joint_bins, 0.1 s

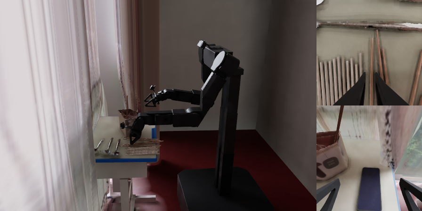R joints 4 5 -1 -104 -5 1 33, 444 -230 145, 92 1 -38, 2 -100 1, 99. L joints 30 -1 -6 58 4 0 -68, 558 176 32, 35 -3 -93, -8 -100 1, 16. Camera 549 1788 861, -9 -93 -34, -100 10 0

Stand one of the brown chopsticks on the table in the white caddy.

128 128 128 128 128 128 128 253 128 127 124 128 131 129 128 40
